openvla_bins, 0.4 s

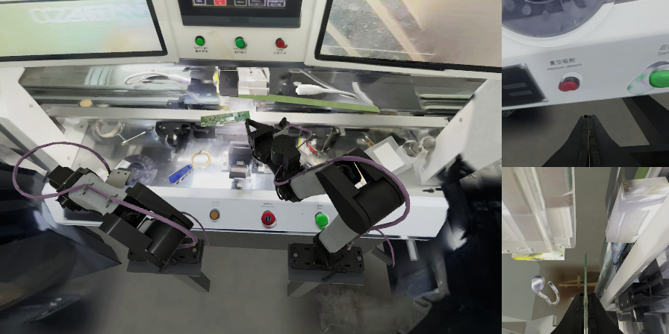R -5 -128 831, -50 -74 45, 5 50 87, 2. L -373 111 839, 0 22 98, 99 15 -3, 0. Camera 857, -1 -49 -87

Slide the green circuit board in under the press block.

146 122 150 121 133 150 0 121 147 154 127 124 115 0
